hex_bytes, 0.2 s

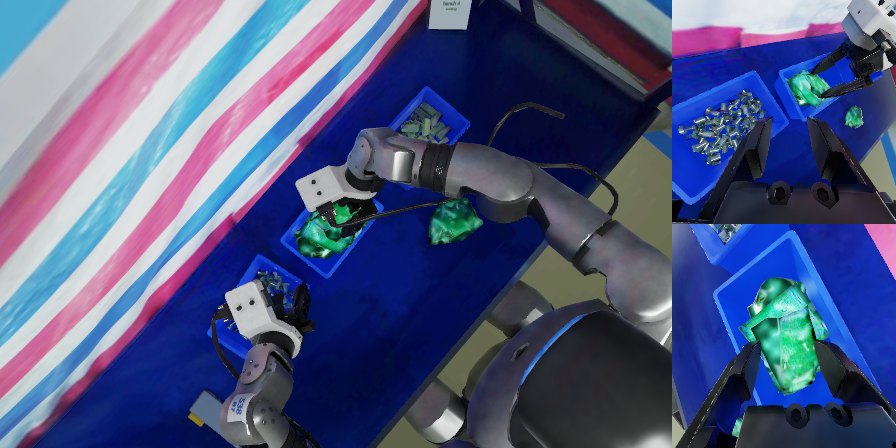R 3 852 133, -32 83 -45, -41 30 86, 55. L -65 784 14, 12 75 66, 84 -43 33, 37. Camera 890, 0 99 14, 100 0 0

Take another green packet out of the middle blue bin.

81E7F77E3800800800D2D8008008008008008008E4
